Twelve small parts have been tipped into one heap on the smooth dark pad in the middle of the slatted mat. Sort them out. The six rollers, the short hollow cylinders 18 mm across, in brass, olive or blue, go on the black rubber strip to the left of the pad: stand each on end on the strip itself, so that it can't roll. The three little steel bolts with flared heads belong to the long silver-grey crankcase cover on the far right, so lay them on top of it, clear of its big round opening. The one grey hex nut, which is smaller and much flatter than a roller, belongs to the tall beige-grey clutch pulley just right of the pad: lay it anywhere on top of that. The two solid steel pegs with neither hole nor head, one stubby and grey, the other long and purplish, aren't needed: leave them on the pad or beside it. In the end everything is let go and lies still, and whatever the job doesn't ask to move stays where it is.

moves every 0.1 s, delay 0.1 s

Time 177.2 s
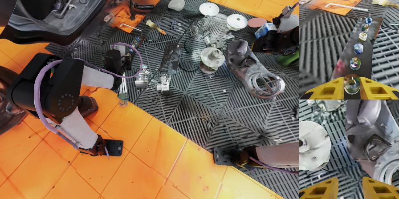C572 R611597336507589545599500485028 L459628360504543590600500495017

L499518504
L499518505
L499519505
L500519504
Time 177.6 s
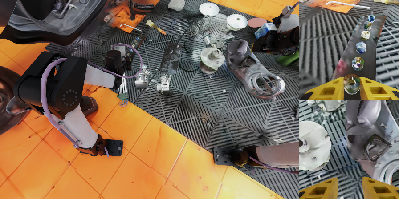C572 R611597336507589545599500485028 L459630362503543590600501496017

L501517503
L501516502
L501516501
L501515500
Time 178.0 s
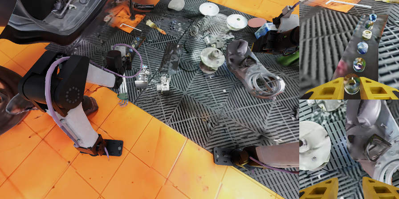C572 R611597336507589545599500485028 L458631363503542591600501496017

L501515499
L501515499
L501515499
L501515499
L501515499
L501515499
L501513498
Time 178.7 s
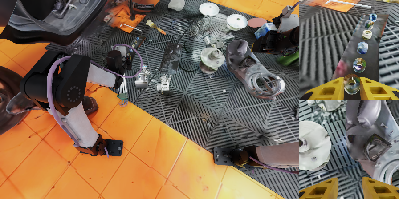C572 R611597336507589545599500485028 L458633363504543590600501496017

L501507498
L501502499
hold
hold
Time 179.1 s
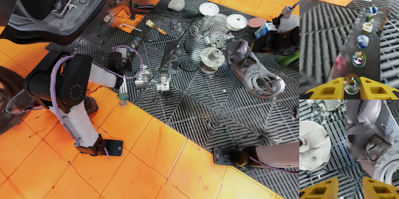C572 R611597336507589545599500485028 L459635363504544590600501495017

L500501500500500500514
L500501500500500500511
L500501500500500500509
hold
hold
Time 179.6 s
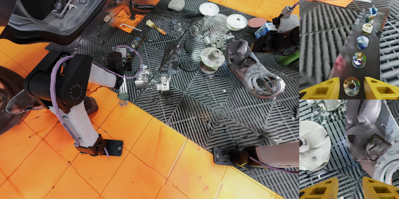C572 R611597336507589545599500485028 L459635363504544590600500495028

L500502499
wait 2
L500492501502500500500
L501483502504500499500
L502464504507501498500
L502447506510501498500
L506434509504502499500
L509431510497504501500
